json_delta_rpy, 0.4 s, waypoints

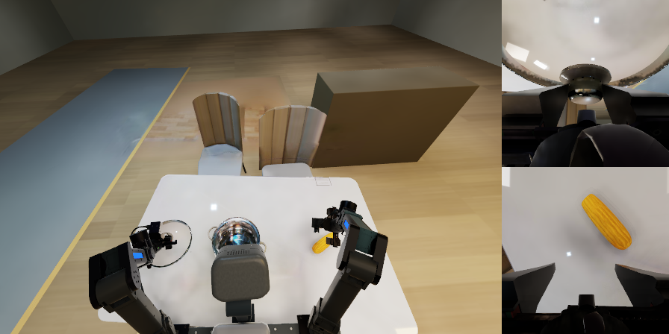R 364 -413 203, 36 1 -93, -91 23 -35, 85. L 368 375 186, 66 1 -75, -2 100 0, 43. Camera -52 -47 1088, 69 -1 -72, -5 -100 -3

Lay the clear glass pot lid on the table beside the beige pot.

{"right": {"position": {"x": 9.8, "y": -31.1, "z": -66.5}, "rotation": {"roll": 6.7, "pitch": 15.0, "yaw": 24.7}}, "left": {"position": {"x": 1.2, "y": 57.6, "z": -68.9}, "rotation": {"roll": -0.2, "pitch": -0.5, "yaw": 8.8}, "grip": 0.00}}
